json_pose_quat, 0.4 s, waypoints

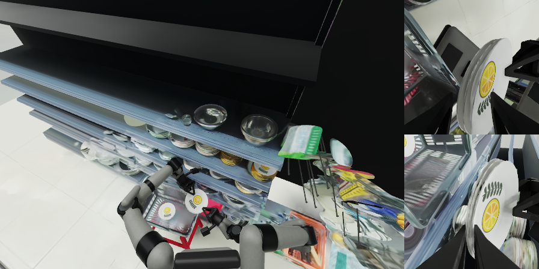R 317 0 -54, 67 68 -30, 19 23 96, 8. L 405 68 -14, -37 -47 -80, -65 -49 59, 39. Camera -98 -1 996, 69 -1 -72, -4 -100 -3
{"right": {"position": [0.317, 0.000, -0.054], "rotation": [0.233, 0.296, 0.748, 0.546], "gripper": 0.008}, "left": {"position": [0.405, 0.068, -0.014], "rotation": [0.306, 0.859, -0.403, -0.075], "gripper": 0.039}}

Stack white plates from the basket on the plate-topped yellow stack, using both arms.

{"right": {"position": [0.317, 0.001, -0.052], "rotation": [0.236, 0.295, 0.744, 0.551], "gripper": 0.000}, "left": {"position": [0.406, 0.070, -0.013], "rotation": [0.305, 0.860, -0.402, -0.075], "gripper": 0.041}}
